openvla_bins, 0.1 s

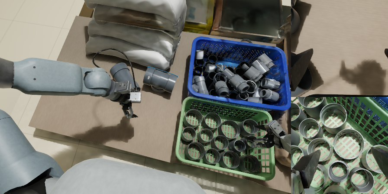R 474 157 813, -32 -6 94, 79 -57 23, 77. L -35 50 881, 46 34 82, -4 93 -37, 100. Camera 1026, 0 -37 -93

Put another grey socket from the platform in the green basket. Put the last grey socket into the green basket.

125 128 126 127 135 146 225 106 125 130 127 129 132 255
